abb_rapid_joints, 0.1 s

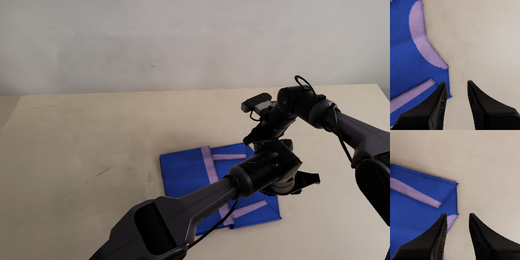R joints 6 117 -87 5 52 -16, 434 -189 80, 18 10 -98, 44 -90 -1, 29. L joints -64 143 -135 -1 65 -55, 276 -212 85, 15 -33 -93, -10 -94 31, 29. Camera 9 28 704, 60 -3 -80, -5 -100 0
T_ROB_R: MoveAbsJ [5.6,117.2,-86.8,4.6,51.9,-16.5], vmax, fine, tool0;
T_ROB_R: g_MoveTo 29.4;
T_ROB_L: MoveAbsJ [-63.7,142.9,-135.1,-1.3,65.0,-55.4], vmax, fine, tool0;
T_ROB_L: g_MoveTo 29.0;

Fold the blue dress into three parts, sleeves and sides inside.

T_ROB_R: MoveAbsJ [5.5,117.0,-83.4,5.5,47.0,-17.8], vmax, fine, tool0;
T_ROB_R: g_MoveTo 29.5;
T_ROB_L: MoveAbsJ [-63.6,144.2,-135.3,-2.0,64.5,-54.2], vmax, fine, tool0;
T_ROB_L: g_MoveTo 29.7;
